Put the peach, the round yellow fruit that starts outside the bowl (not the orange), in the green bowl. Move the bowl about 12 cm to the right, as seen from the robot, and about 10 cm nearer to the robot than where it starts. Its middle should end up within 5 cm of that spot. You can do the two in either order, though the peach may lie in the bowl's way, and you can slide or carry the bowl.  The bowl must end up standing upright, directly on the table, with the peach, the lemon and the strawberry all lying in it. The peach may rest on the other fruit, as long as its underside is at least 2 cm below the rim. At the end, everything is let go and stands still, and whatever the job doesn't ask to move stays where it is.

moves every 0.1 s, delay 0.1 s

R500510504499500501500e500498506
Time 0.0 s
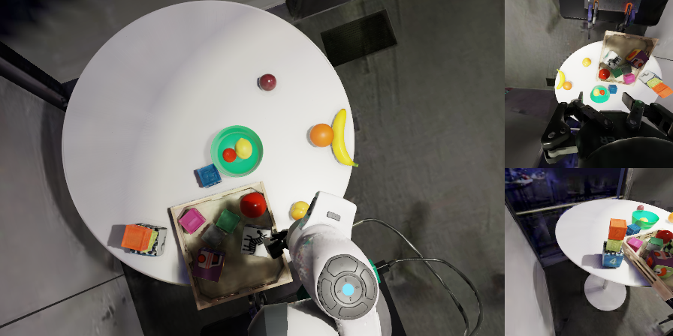C583 R521697247495598519409503459087e552633117

R501536514496500502500e500494523
R503573525493500503500e499489547
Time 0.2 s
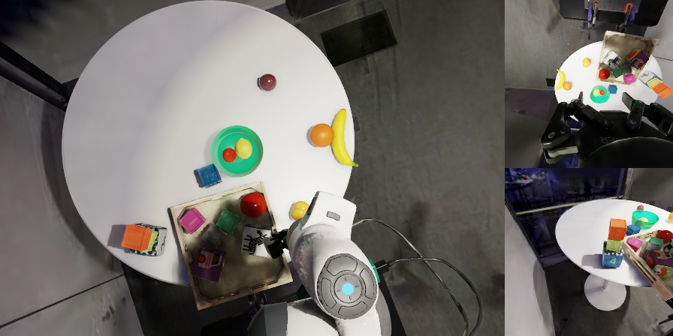C583 R521699247495598519409503459087e552633118

R508613532490501504500e494487572
R515643530487502502500e486489590
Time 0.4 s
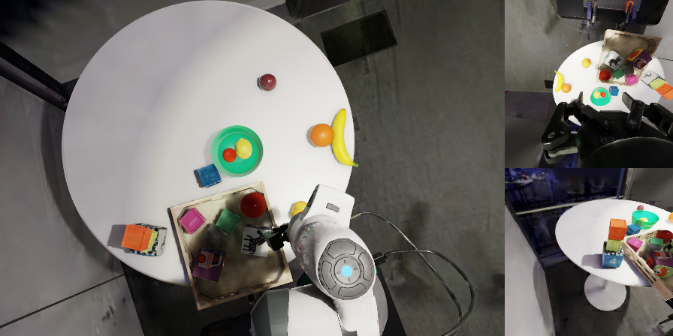C583 R522708250493599516409500459087e552632123

R512610520490501500500e486493572
R519610511491502498500e479498572
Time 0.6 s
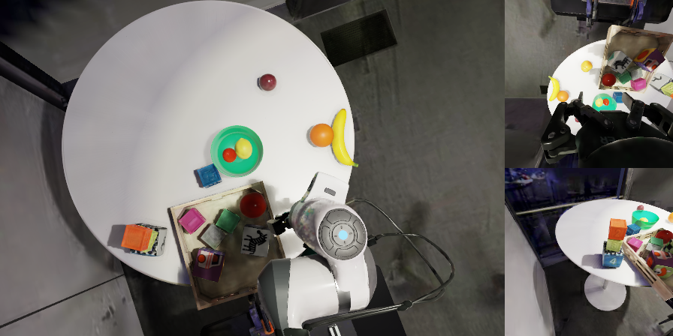C583 R525729254493599509408497461087e551630134

R525601504493502496500e476503567
R531595497495503495500e475507561
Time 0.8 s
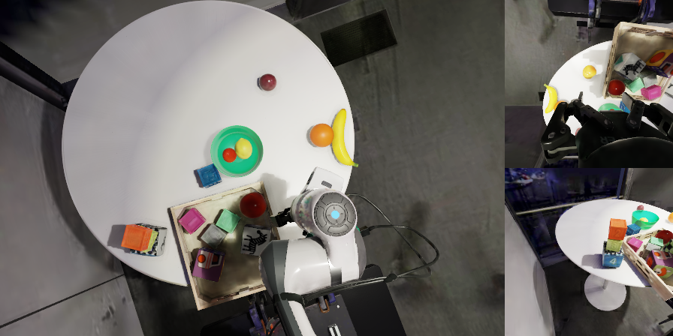C583 R528746255495600504407497462087e548630145

R528574495496502495500e478507547
R517543498498501497500e486505529
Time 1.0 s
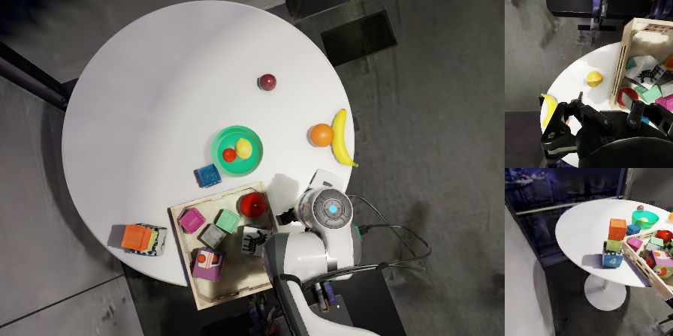C583 R533761254498600500407498464087e544631154

R507517502
R500502504
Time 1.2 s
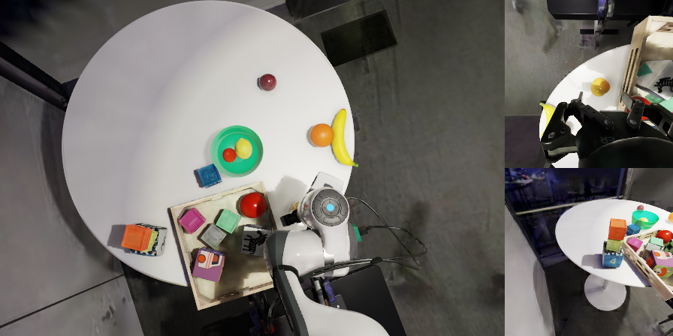C583 R536768253501600498406500465087e541632159

R498496505
R498495504
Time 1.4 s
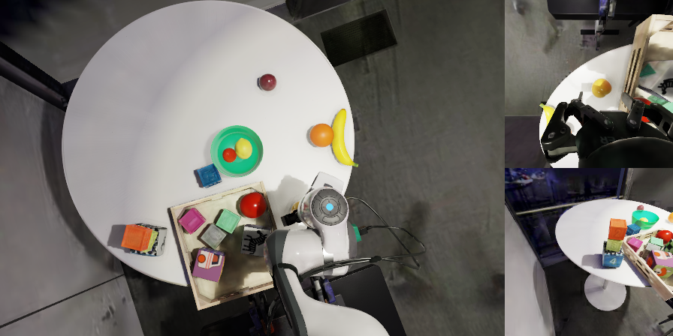C583 R536769253501600498406501465087e541632160

R498496503
R499497502
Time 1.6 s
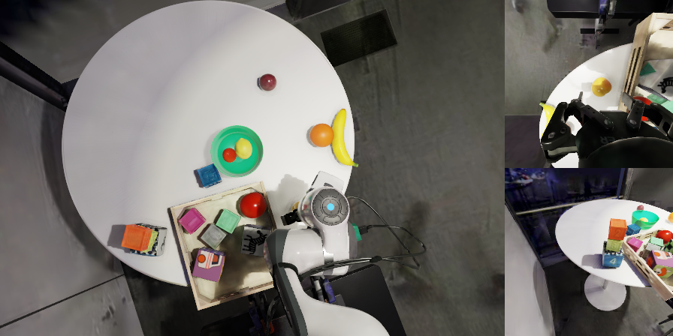C583 R536769254501600499406500465087e541632160

R499498500
R499498500
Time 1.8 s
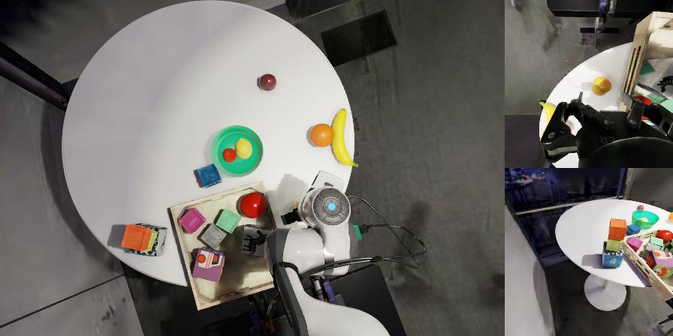C583 R536768254500600499406500465087e541632160

hold
hold
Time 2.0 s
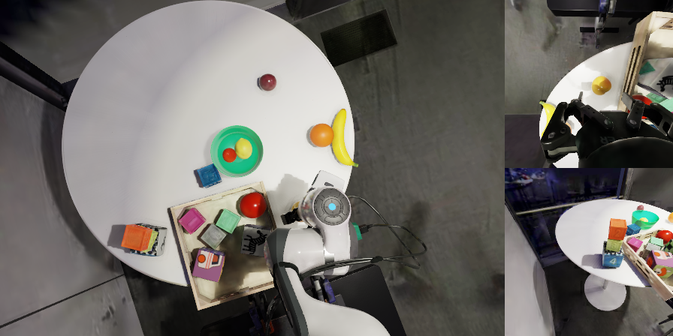C583 R536768254500600500407500464087e541632160

hold
hold
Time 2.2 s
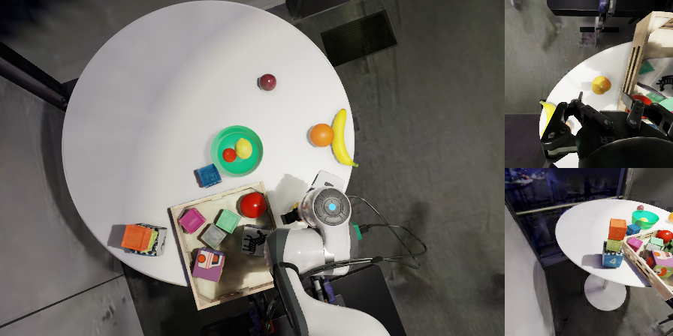C583 R536768254500600500407500464087e541632160

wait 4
R499511500
R498521501
R498536502
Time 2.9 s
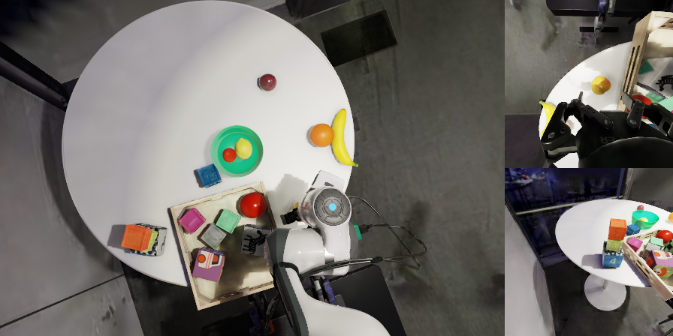C583 R535768254499600500406499465087e541632160

R499548504
R500550505
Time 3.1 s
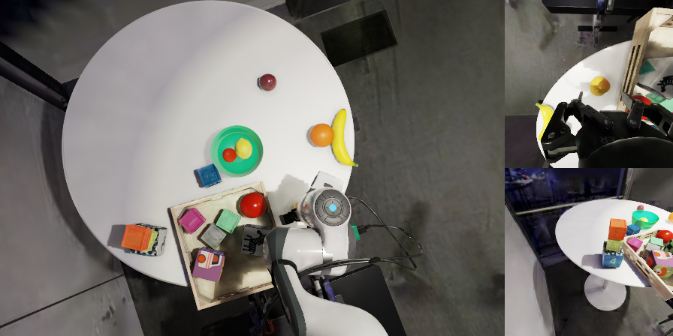C583 R535772254497600500406497465087e539632163

R501550505500499497500
R501548505500499497500
